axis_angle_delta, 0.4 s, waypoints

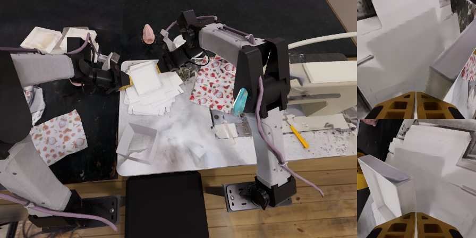R 470 18 55, -2 75 -66, 53 -56 -64, 0. L 428 135 38, 21 -74 -64, -8 -67 74, 0. Camera 50 8 572, 38 -8 -92, -9 -99 5

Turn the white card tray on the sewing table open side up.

right position: -1.4 1.5 -2.1; rotation: 0.04 0.44 0.90 4.1
left position: -0.2 0.4 -0.5; rotation: 0.79 0.02 0.61 3.3
